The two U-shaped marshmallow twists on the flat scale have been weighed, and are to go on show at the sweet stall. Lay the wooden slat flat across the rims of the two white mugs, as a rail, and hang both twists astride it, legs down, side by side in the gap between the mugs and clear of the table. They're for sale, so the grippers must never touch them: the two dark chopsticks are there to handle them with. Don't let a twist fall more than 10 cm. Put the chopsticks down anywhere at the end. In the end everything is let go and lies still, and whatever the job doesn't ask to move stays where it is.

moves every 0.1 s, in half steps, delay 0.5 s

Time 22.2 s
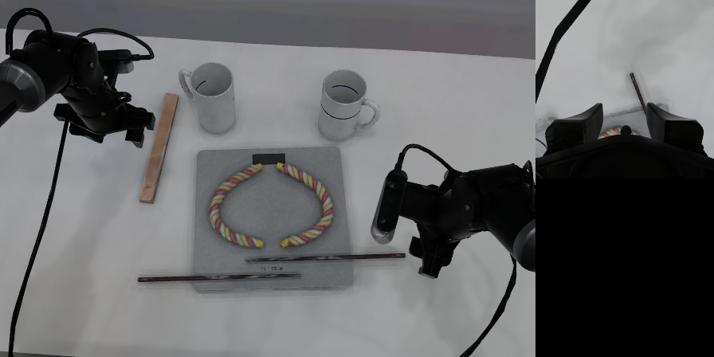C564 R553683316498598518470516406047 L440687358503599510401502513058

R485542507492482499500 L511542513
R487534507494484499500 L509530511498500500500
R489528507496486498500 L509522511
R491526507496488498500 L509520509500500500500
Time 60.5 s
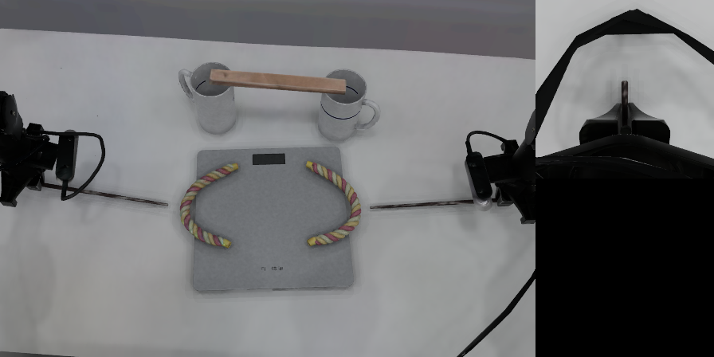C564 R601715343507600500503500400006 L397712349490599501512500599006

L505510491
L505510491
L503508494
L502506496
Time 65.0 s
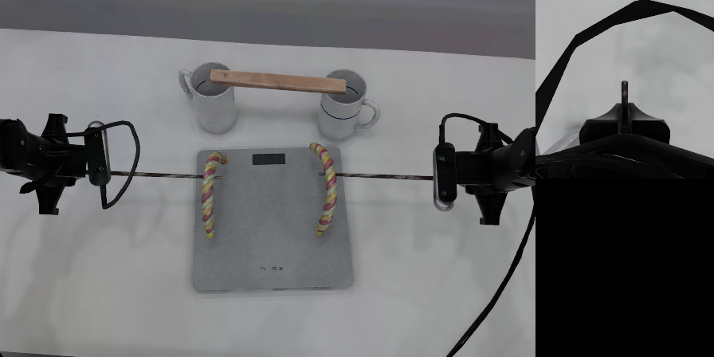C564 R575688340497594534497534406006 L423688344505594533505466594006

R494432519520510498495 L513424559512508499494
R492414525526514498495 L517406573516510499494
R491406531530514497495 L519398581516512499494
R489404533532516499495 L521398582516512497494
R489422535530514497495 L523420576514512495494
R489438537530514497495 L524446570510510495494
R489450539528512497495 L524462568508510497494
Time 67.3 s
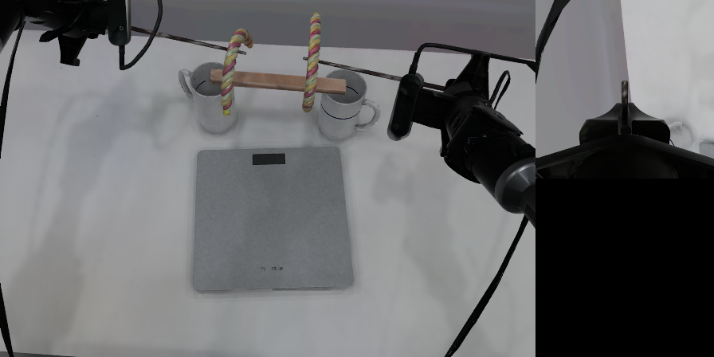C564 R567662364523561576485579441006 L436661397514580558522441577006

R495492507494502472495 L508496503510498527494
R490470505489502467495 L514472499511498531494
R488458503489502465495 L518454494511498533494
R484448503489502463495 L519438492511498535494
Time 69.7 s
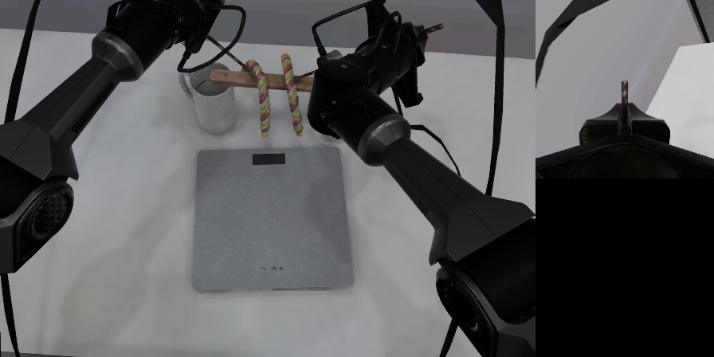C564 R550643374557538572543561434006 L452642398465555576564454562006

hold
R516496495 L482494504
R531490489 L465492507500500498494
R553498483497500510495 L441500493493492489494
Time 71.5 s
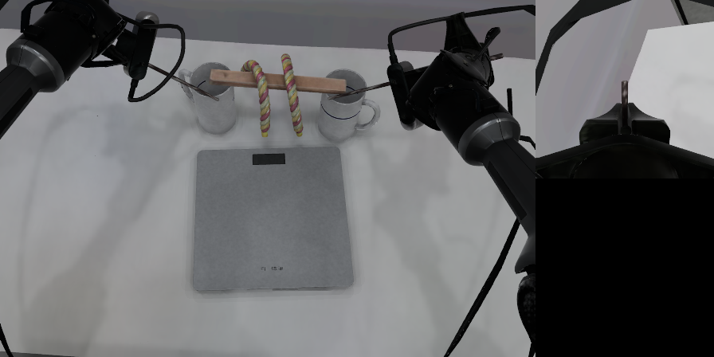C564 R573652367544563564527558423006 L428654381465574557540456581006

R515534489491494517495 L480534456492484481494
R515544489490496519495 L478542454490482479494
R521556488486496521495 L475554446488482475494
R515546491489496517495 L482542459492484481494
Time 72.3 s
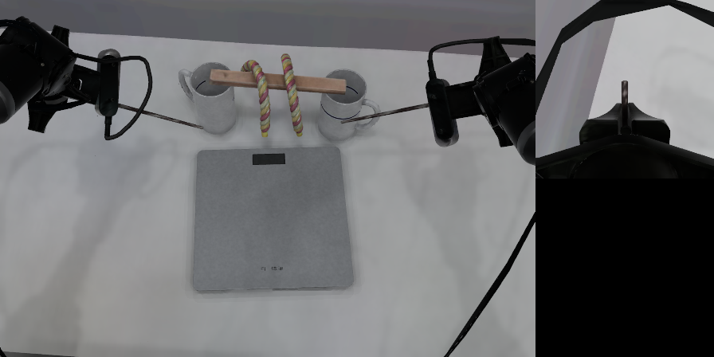C564 R582664363529579554519551416006 L417667365469586542519462591006

R510562497489500513495 L490558483491494485494
R510566501489502513495 L489570487489494485494
R514578501485502515495 L489584489488496483494
R510560501489502513495 L491568489491496485494
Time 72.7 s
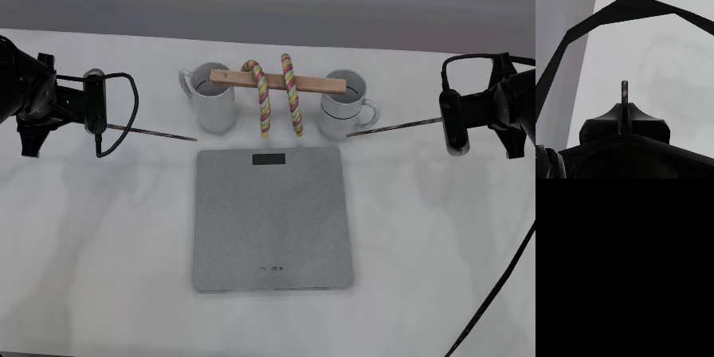C564 R587677360520587544515542410006 L412677358475590535509467594006

R510560499489504511495 L491568491491496485494
R510566499487504511495 L491572491491496485494
R512578497483504514495 L489582491488496483494
R510560495487502511495 L493564491491496487494
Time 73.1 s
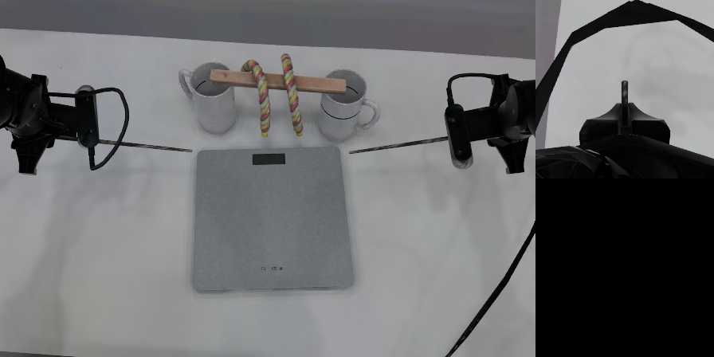C564 R589687359515592537512535407006 L409686356480593530505471595006

R507562493487502511495 L493566489491496487494
R509566493487504511495 L491572489491496487494
R509576493485504513495 L491582489491496485494
R507572493489504513495 L493574491493496485494
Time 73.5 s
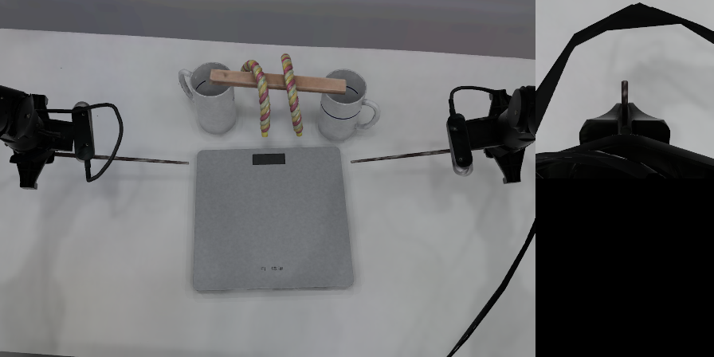C564 R591698359511595529508528404006 L406698355486596524503476597006

R502562496493502513495 L499564494495496486494
R498536500499502508495 L504538500499496490494
R496516504 L506520501499496494494
R499502506502500502527 L506504503502496496526
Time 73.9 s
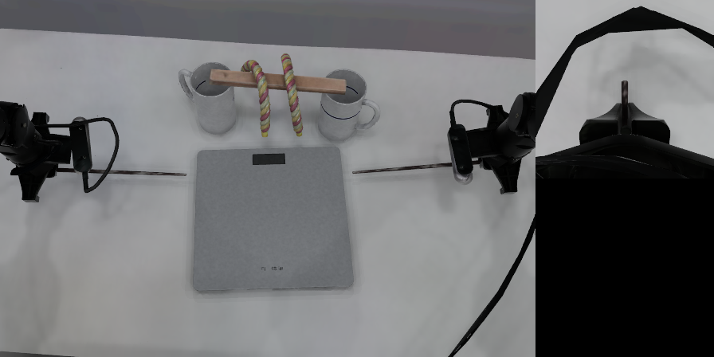C564 R594711357505598520505520402006 L404711353493598518501482598006

R499496506502500502527 L504498502500496496526
R498474504502500502523 L506476499500496496523
R498454502502502502508 L506454499500496498507
R498420502502502502507 L506420499500496498507
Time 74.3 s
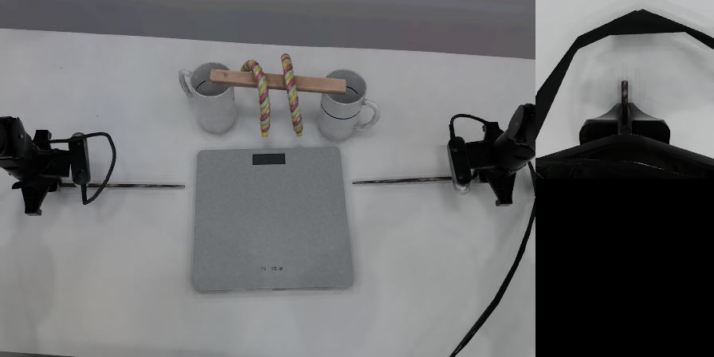C564 R594718356501599516504516401010 L403717352497599517500483599009

R498392504504502500505 L506398495
R498414504 L506424497
R498450502 L508456499
R498482498 L510484499
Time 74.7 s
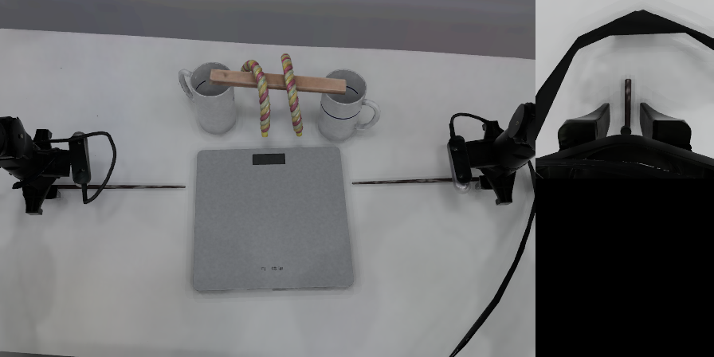C564 R594716356501599516504516401036 L403715353497598518500482598035

R498494496 L510492501
R498494498 L508492503
R498494498 L508492503
R498496498 L508492503
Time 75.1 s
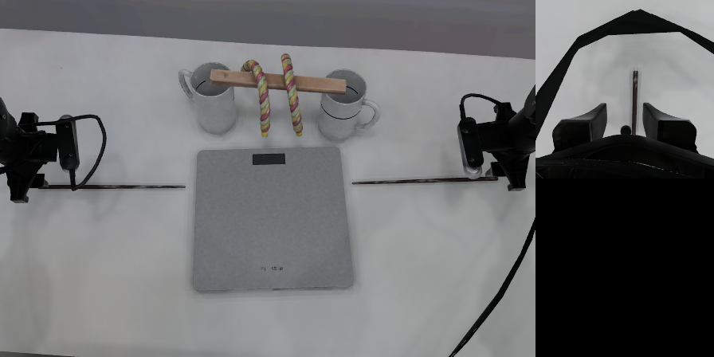C564 R594703357501598518504518402040 L402703352496598518499482598039

L508494503
L504496502
hold
hold
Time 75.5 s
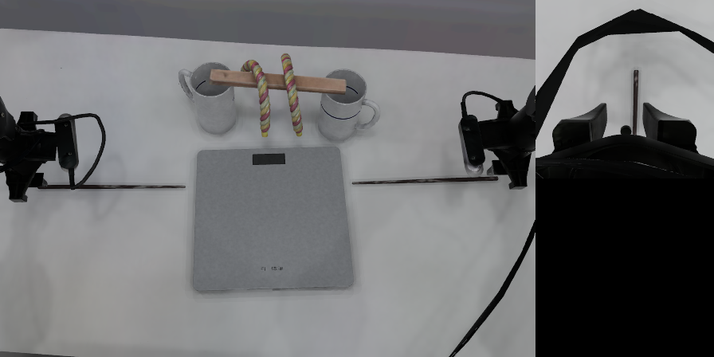C564 R594702357501598518503518402040 L403703352496598517499483598039

hold
hold
hold
hold
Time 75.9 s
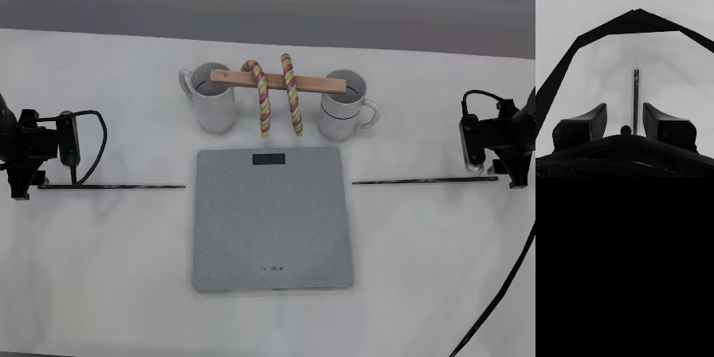C564 R594702357501598518503518402040 L404702352497598517498482598039

hold
hold
hold
hold
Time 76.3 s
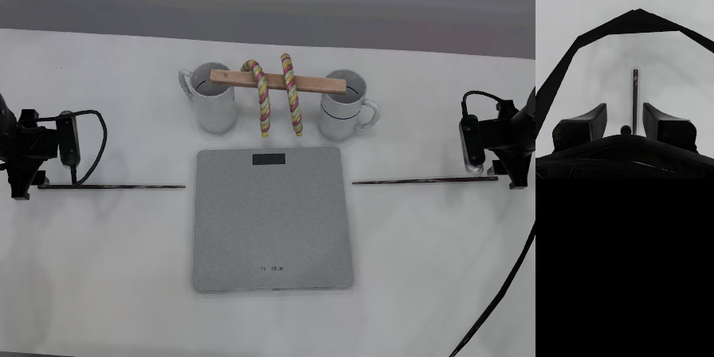C564 R594702357501598518503518402040 L404702352497598517498482598039

hold
hold
hold
hold
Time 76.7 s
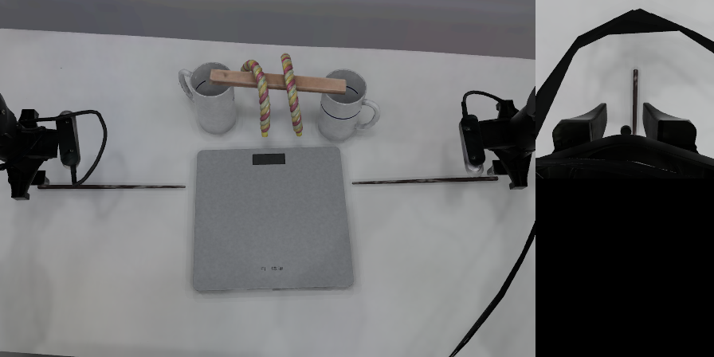C564 R594702357501598518503518402040 L404702352497598517498482598039

hold
hold
hold
hold
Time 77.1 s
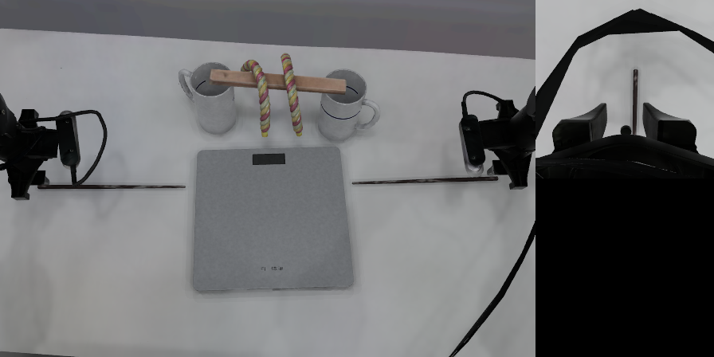C564 R594702357501598518503518402040 L404702352497598517498482598039

done
